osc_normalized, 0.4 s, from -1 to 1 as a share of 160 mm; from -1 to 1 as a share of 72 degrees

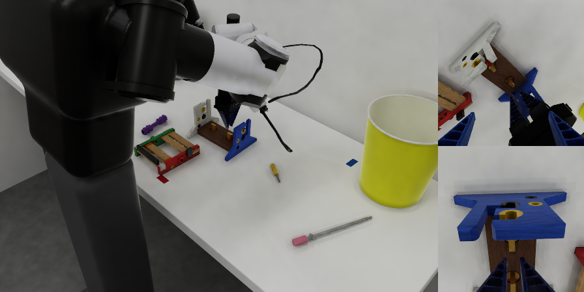R 388 -13 73, -1 0 -100, -100 -4 1, 15. L 399 94 195, 16 -33 -93, 78 -54 32, 78. Camera -364 -746 822, 54 56 -62, 72 -70 -1

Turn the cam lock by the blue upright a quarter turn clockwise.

[0.006, -0.001, -0.071, 0.000, 0.000, 0.000, 0.73, 0.000, 0.000, 0.000, 0.000, 0.000, 0.000, -0.52]
